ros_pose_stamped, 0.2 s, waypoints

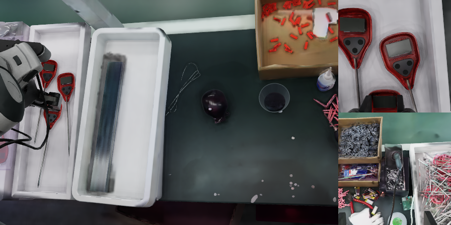R 353 -369 404, 49 0 -87, -3 -100 -2, 89. L 467 567 113, 0 0 -100, -14 -99 0, 33. Camera 261 51 985, 20 25 -95, 4 -97 -25
right_pose: {position: {x: 0.3531, y: -0.3689, z: 0.4038}, orientation: {x: -0.967, y: 0.015, z: -0.255, w: 0.005}}
right_gripper: {position: 0.0892}
left_pose: {position: {x: 0.4673, y: 0.5670, z: 0.1134}, orientation: {x: -0.997, y: 0.072, z: 0.002, w: 0.000}}
left_gripper: {position: 0.0334}

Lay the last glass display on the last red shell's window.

left_pose: {position: {x: 0.4644, y: 0.5658, z: 0.1585}, orientation: {x: -0.997, y: 0.079, z: 0.001, w: -0.001}}
left_gripper: {position: 0.0602}
